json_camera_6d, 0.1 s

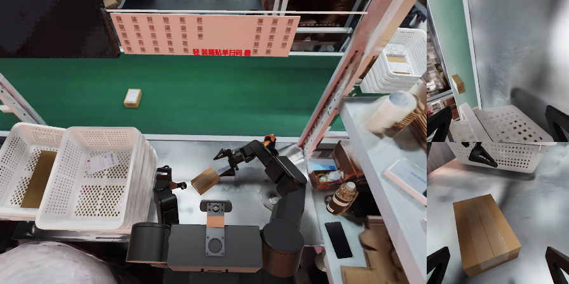R 27 129 1240, -89 44 14, -30 -78 54, 99. L -231 169 1185, -2 -35 94, -4 94 34, 99. Camera 1176, 1 -57 -82
{"right": {"position": [0.027, 0.129, 1.240], "rotation": [-0.345, -0.442, -0.828, -0.299, -0.785, 0.543], "gripper": 0.099}, "left": {"position": [-0.231, 0.169, 1.185], "rotation": [0.999, 0.031, 0.032, -0.041, 0.938, 0.344], "gripper": 0.099}}

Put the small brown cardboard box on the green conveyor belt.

{"right": {"position": [0.023, 0.125, 1.245], "rotation": [-0.375, -0.396, -0.838, -0.367, -0.767, 0.527], "gripper": 0.099}, "left": {"position": [-0.231, 0.169, 1.185], "rotation": [0.999, 0.031, 0.032, -0.041, 0.938, 0.344], "gripper": 0.099}}
